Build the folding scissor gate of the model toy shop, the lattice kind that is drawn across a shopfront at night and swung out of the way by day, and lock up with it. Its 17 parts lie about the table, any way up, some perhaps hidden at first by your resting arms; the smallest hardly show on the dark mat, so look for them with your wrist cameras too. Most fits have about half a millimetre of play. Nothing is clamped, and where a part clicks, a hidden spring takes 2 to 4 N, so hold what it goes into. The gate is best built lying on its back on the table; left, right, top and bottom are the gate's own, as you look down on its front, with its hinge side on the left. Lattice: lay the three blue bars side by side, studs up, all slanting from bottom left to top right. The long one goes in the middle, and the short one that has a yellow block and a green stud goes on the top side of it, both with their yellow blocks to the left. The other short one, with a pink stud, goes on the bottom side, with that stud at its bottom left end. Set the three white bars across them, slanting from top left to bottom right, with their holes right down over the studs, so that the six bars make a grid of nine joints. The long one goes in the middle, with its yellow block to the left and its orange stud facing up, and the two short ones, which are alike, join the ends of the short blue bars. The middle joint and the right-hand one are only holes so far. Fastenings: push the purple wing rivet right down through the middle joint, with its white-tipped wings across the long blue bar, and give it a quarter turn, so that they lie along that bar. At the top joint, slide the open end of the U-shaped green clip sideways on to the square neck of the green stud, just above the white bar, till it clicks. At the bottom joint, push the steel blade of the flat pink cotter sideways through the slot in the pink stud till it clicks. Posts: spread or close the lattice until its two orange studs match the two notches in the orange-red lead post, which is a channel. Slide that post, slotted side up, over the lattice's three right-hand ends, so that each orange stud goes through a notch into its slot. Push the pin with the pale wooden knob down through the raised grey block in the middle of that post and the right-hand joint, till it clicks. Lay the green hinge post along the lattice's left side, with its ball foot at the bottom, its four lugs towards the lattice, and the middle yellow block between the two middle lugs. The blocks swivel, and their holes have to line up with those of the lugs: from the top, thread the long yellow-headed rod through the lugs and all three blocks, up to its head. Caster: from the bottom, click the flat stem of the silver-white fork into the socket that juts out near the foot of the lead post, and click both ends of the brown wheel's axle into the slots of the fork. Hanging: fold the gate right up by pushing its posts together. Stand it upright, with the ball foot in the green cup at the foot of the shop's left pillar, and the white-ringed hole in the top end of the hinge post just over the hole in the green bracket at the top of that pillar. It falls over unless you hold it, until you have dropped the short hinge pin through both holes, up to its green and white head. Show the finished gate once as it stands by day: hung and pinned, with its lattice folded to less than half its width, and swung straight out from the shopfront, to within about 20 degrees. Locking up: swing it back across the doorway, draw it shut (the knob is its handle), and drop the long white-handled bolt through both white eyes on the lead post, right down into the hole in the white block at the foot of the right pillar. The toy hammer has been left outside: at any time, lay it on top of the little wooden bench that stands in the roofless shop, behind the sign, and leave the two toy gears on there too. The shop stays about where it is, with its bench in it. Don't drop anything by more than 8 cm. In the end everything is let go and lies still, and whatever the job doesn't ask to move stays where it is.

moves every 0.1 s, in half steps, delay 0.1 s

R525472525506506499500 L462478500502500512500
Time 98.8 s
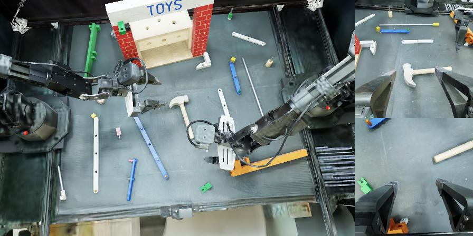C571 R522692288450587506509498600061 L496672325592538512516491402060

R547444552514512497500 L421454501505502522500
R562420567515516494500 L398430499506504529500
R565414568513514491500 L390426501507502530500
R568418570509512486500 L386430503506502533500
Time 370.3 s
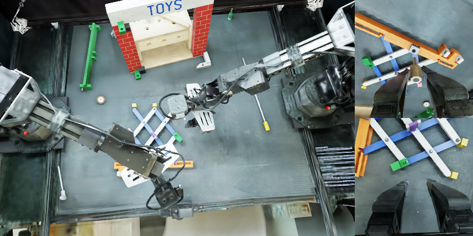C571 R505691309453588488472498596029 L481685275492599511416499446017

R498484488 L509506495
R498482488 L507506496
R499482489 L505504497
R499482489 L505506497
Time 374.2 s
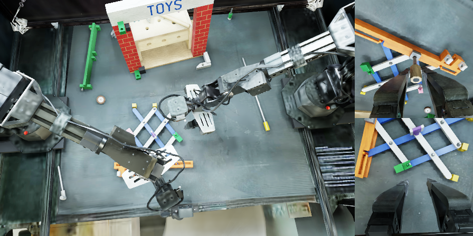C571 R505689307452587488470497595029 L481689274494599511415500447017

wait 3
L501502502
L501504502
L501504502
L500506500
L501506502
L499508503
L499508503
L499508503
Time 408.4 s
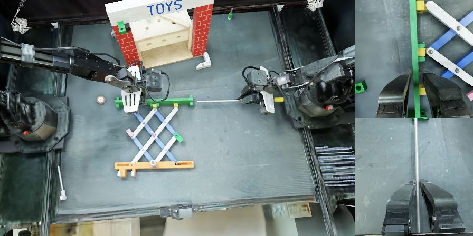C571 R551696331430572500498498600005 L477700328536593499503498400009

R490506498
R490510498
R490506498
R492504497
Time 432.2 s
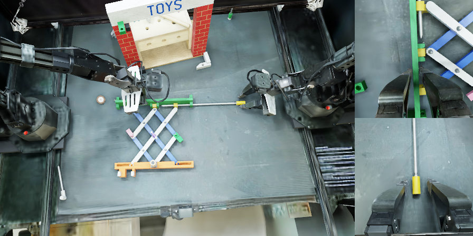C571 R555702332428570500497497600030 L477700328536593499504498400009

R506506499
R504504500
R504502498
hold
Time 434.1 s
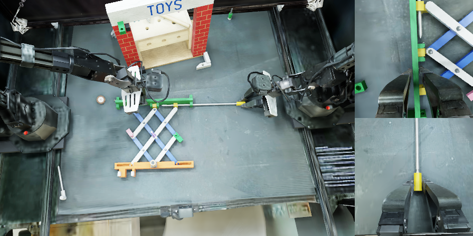C571 R555702330429570499496497600013 L477700328536593499504498400009

R496492500
R491494500
R487494500
R482494500
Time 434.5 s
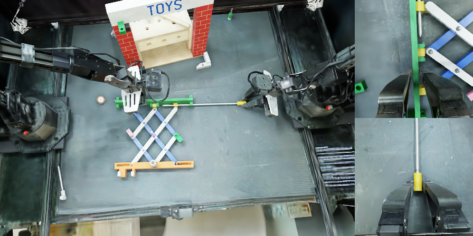C571 R556702331430571499496497600013 L477700328536593499504498400009

R479494499
R479494499
R479494499
R479494499
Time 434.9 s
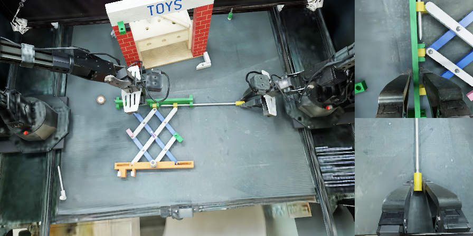C571 R554702331430571499496497600013 L477700328536593499504498400009

R479494499
R479494499
R475494500
R470492498
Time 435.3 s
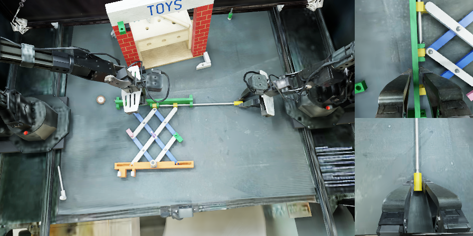C571 R553702331430571500496497600013 L477700328536593499504498400009

R470494498
R467494497
R461492498
R500500500500500500500
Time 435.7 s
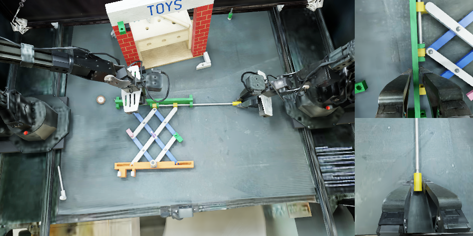C571 R552703331431572500496497600013 L477700328536593499503498400009

hold
R504500500
hold
hold
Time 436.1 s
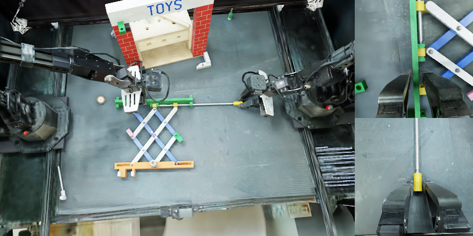C571 R553703330431572500496497600012 L476700328536593499503498400009

hold
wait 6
R503496501
R505496502
R507494501
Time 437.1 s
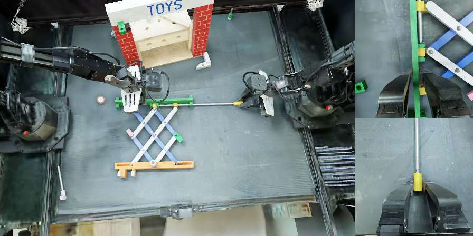C571 R553702330431572499496497600012 L476700328536593499503498400009

R508492503
R505496502
R504498503
hold
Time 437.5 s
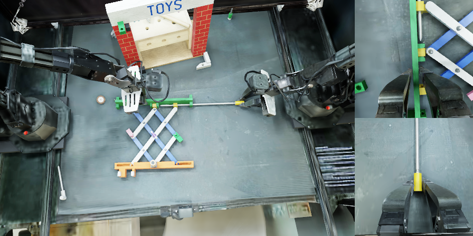C571 R554701331431572499496497600012 L476700328536593499503498400009

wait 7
R496500500
R492498497
R490500498
R485498497
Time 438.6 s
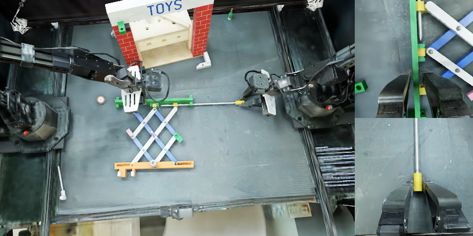C571 R554701331431572500497497600012 L476700328536593499503498400009

R481496499
R480496497
R478498496
R476498497
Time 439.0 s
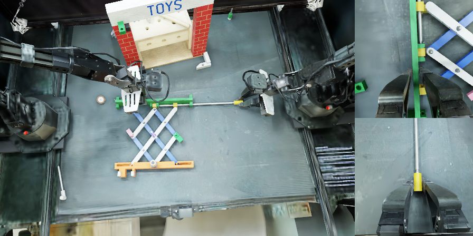C571 R552701331431572500497497600012 L476700328536593499504498400009

R474498498
R474496498
R473496496
R473496496
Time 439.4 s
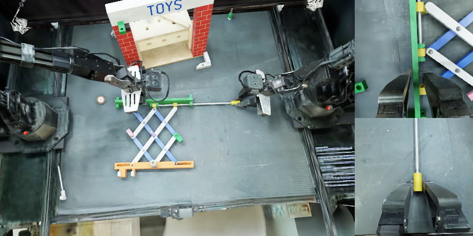C571 R550702331432573500497497600012 L476700328536593499504498400009

R473496496
R471494497
R467494497
R462492497
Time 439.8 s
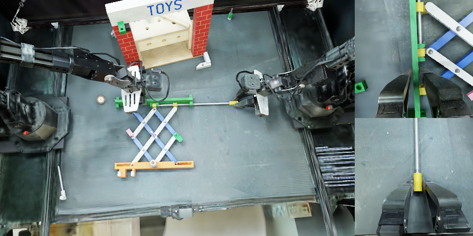C571 R549702331432573500497498600013 L476699328536593499504498400009

R455494496
R500500500500500500490
R500500500
R512498501500500500504 L503500496
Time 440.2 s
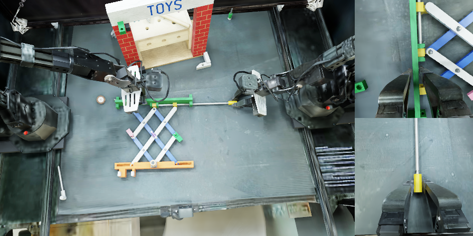C571 R548703331433574500497498600013 L476700328535593499504498400009

R509498500 L503500496
R506498499 L503500496
L503500496
L503500496
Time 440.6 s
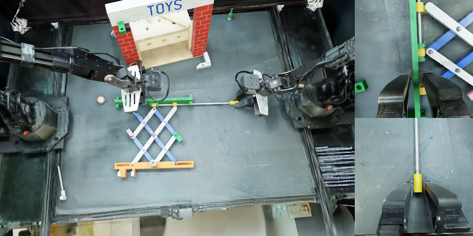C571 R549702331433574500497498600013 L476700328535593499504498400009

L503500496
L503500496
L503500496
hold
L503500496
R496500500 L503500496
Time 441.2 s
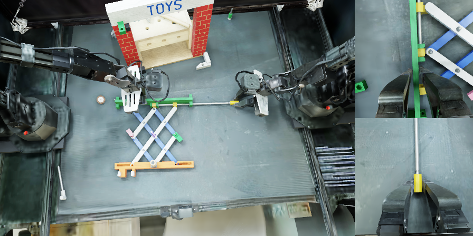C571 R549702331433574500497498600013 L476700328535593499504498400009

R491500500 L503500496
R484498499 L503500496
R479498499
R479498499 L503500496
R479498499 L503500496
R477496499 L503500496
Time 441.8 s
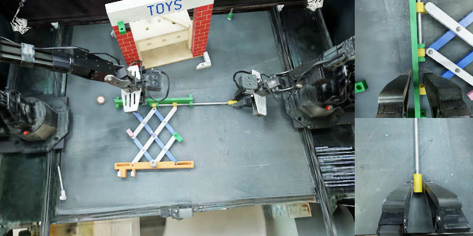C571 R547702331433574500498498600013 L476700328535593499504498400009

R477496499 L503500496
R474496498 L503500496
R472498499 L503500496
R468496499 L503500496
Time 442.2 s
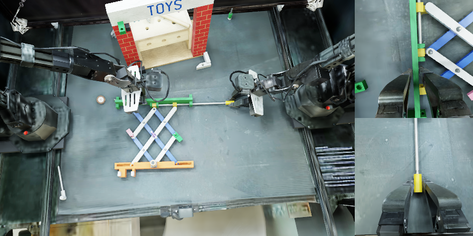C571 R544702331433574500498498600012 L476700328535593499504498400009

R468498499 L503500496
R468498499 L503500496
R470498498 L503500496
R476496497 L503500496
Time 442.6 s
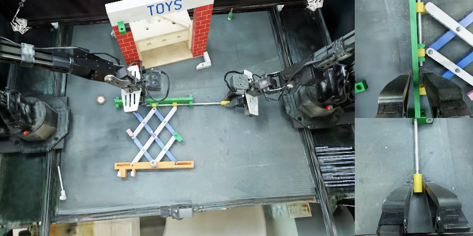C571 R540702331433574500498498600012 L476700328536593499504498400009

R477498499 L503500496
R477498499 L503502496
R477498499 L503502496
R477496499 L500502496
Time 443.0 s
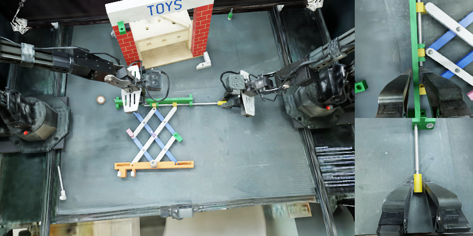C571 R538703331433574500498498600013 L476700328536593499504498400009

R475496500 L500502496
R477498499 L503500496
R481498499 L503500496
R487496500 L500502496
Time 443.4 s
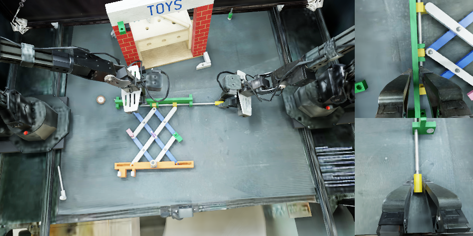C571 R535703330433574500498498600013 L476700328536593499504498400009

R488496499 L500502496
R490496498 L503500496
R490496498 L503500496
R491496500 L503500496
R493496499 L503502496
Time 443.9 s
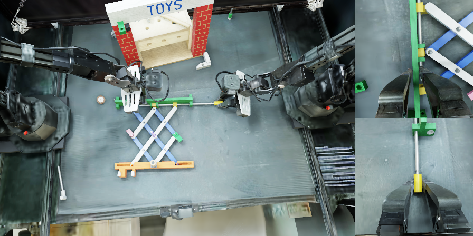C571 R535702330433574500498498600013 L476700328536593499504498400009

R496498500 L503500496
R496498500 L500502496
L503502496
L503500496
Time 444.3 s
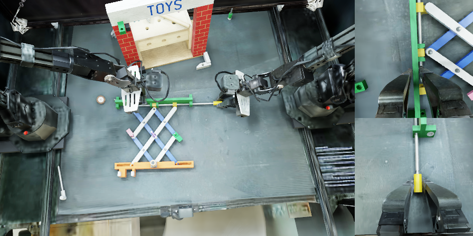C571 R534702330433574500498498600013 L476700328536593499504498400009

L500502496
L500502496
L503500496
L503500496
R497500499 L503502496
R495500498 L503502496
R494502501 L500502496
R491502500 L500502496
R491502500 L503500496
R491502500 L503500496
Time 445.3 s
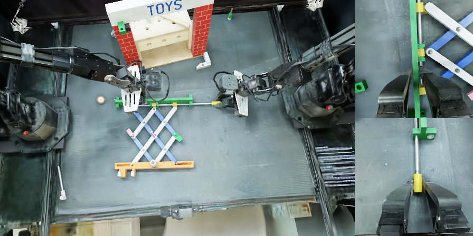C571 R532702330432574500497498600013 L476700328536593499504498400009

R493502499 L500502496
R493502499 L500502496
R493500499 L503500496
R493502499 L503500496
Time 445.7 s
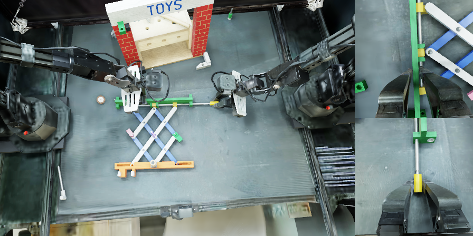C571 R531702330432573500497498600013 L476700328536593499504498400009

R490502498 L503500496
R487500500 L503500496
R486500498 L500502496
R484500499 L500502496
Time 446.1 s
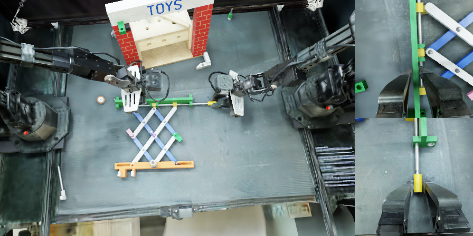C571 R529702330432574500497497600013 L476700328536593499504498400009

R490500498 L503500496
R496500500 L503500496
L503500496
L500502496
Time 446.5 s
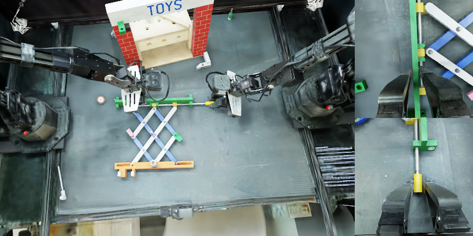C571 R527702330432574500497497600013 L476700328536593499504498400009

L500502496
L503500496
L503500496
L503500496
L503500496
L500502496
L503500496
L503500496
L503500496
L500502496
L500502496
L503500496
L503500496
L500502496
L500502496
L503500496
R493500499 L503500496
R486500498 L503500496
R477498499 L503500496
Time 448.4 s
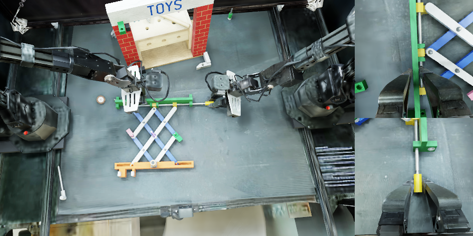C571 R526702330433574500497498600013 L476700328536593499504498400009

R475498500 L500502496
R474498498 L503500496
R475498500 L503500496
R472498499 L503500496
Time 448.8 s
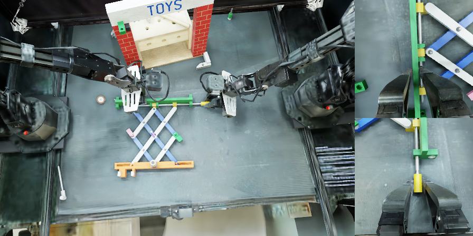C571 R522702330433574500497498600013 L476700328536593499504498400009

R472498499 L503500496
R478498500 L500502496
R484496499 L500502496
R486498498 L503500496
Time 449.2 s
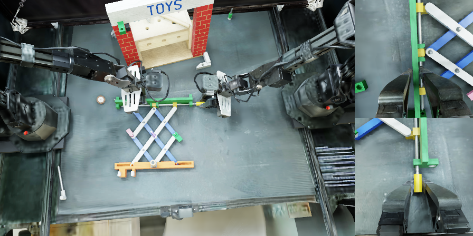C571 R519702330433574500497498600013 L476700328536593499504498400009

R486496498 L503500496
R484496499 L503500496
R486496498 L500502496
R487496500 L503500496
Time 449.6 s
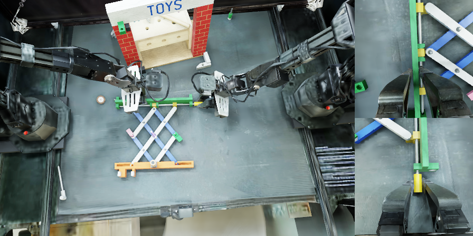C571 R517702330433574500498498600013 L476700328536593499504498400009

R484494499 L503500496
R484494499 L503500496
R484494499 L500502496
R487494500 L500502496
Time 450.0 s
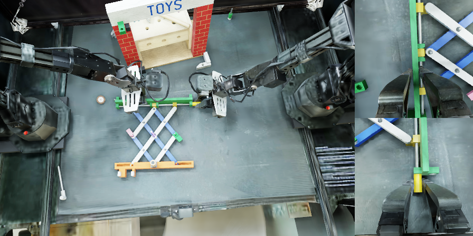C571 R516702330434575500497498600013 L476700328536593499504498400009

R487494500 L503500496
R487492500 L503500496
R488494499 L503500496
R487492500 L500502496
R488494499 L500502496
R487492500 L503500496
R487492500 L503500496
R487492500 L503500496
R487492500 L500502496
R487492500 L503500496
R487492500 L503500496
R487492500 L500502496
R487492500 L503500496
R487492500 L503500496
R487492500 L500502496
R487492500 L503500496
R492496502 L503500496
R496498502 L503500496
R499500503 L503500496
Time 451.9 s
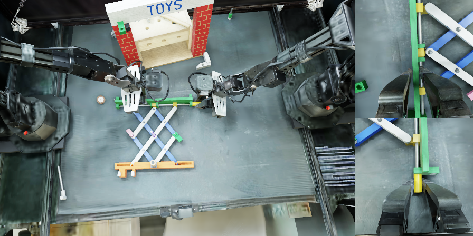C571 R516703330434575500498498600013 L476700328536593499504498400009

R499500503500500504514 L503500496500500500514
R499498503500500504513 L500502496500500500513
R501500502501500502509 L503500496499502498510
R505504502 L504494495
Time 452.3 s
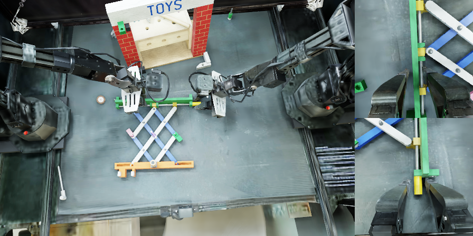C571 R515702330432573500498498600024 L476700328535594499504498400020

R505504502 L504494498
R505502502 L504494498
R506504503 L502496499
R504502503 L502496499
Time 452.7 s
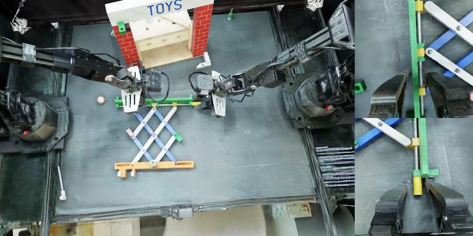C571 R515702330432573500498498600024 L476700328535594499503497400020

R504504500 L502496499
L502496499
L502496499
L502496499
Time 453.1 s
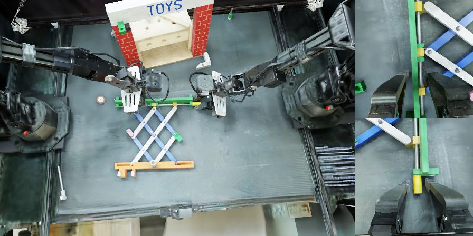C571 R515702330432574500498497600024 L476700328535593499503497400020

hold
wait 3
R500488500 L500488500
R500476500 L500478500
R498456501 L500464500
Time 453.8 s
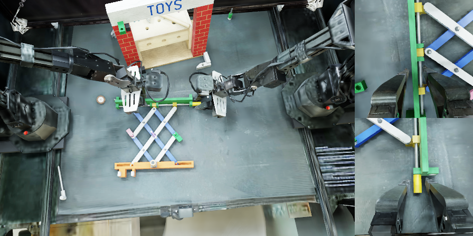C571 R516702330433574500498497600024 L476699328535594498503497400020

R496440500 L505452502
R483444475497504495500 L485456510502488499500
R467450450494506488500 L462468518502476499500
R460456428493508481500 L440480523503472501500
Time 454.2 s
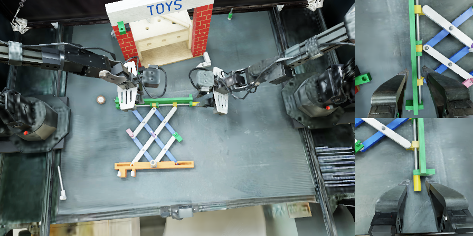C571 R515695327437578500501501600024 L473692328536593501509497400020

R467462441498504488500 L448492521502478504500
R465468442504504487500 L444492522502476504500
R462472436504510482500 L435494523502472504500
R458472425505514479500 L425492525502468504500
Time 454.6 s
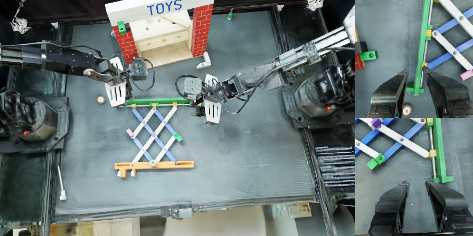C571 R510691317447585503507501600024 L464689331535593507523498403020

R458476416504508487505 L424492526502468504500
R457478418503500494505 L424492526502468504500
R455480418504496498500 L425492525504468503500
R466482443 L447498519502478504500
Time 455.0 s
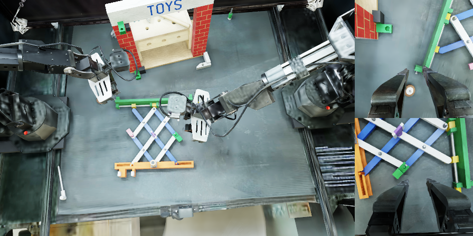C571 R504689304454588506509498600029 L452687336533593514542499409020

R466488443502494504506 L451498519502480504500
R461490434500492504506 L449500522502476504500
R456492419498490505500 L440498527504470503500
R466488434498492505500 L452502521502476504500
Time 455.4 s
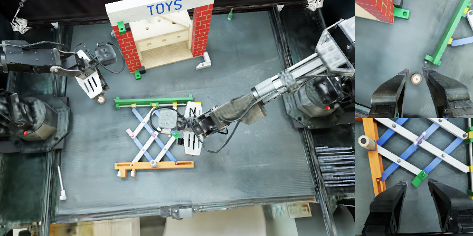C571 R499690294454588505505497600034 L444685339531593520553500415020

R466490434498492505500 L458504524502476504500
R461492430498492505500 L461504529502474504500
R457494418498490505500 L459504537504470503500
R468488435498492505500 L467506528502478504500
